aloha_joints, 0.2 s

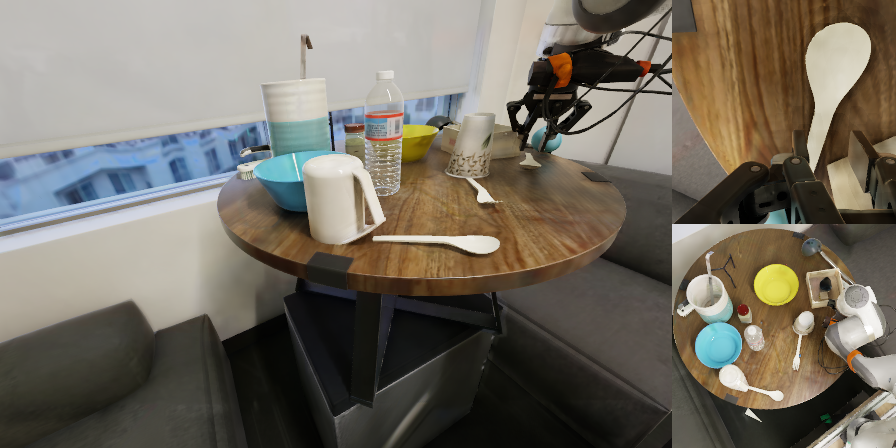R joints -14 -16 -6 -144 -15 139 49, 446 -188 37, 12 -18 -98, 85 53 1, 33. Camera 205 489 191, 74 -48 -48, -57 -82 -7
[-0.248, -0.273, -0.105, -2.507, -0.255, 2.417, 0.847, 0.37]

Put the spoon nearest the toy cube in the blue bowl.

[-0.248, -0.258, -0.107, -2.512, -0.256, 2.433, 0.846, 0.36]
